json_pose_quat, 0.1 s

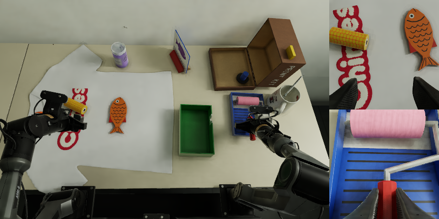R 296 -396 46, 59 -9 -81, -8 -100 6, 20. L 262 295 189, 46 -11 -88, -22 -98 0, 63. Camera 2 -1 874, 39 -3 -92, -2 -100 3
{"right": {"position": [0.296, -0.396, 0.046], "rotation": [0.041, 0.950, -0.027, 0.309], "gripper": 0.020}, "left": {"position": [0.262, 0.295, 0.189], "rotation": [0.029, 0.964, -0.106, 0.241], "gripper": 0.063}}

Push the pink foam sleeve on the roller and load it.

{"right": {"position": [0.302, -0.396, 0.041], "rotation": [0.021, 0.948, -0.034, 0.317], "gripper": 0.005}, "left": {"rotation": [0.029, 0.964, -0.106, 0.242], "gripper": 0.064}}
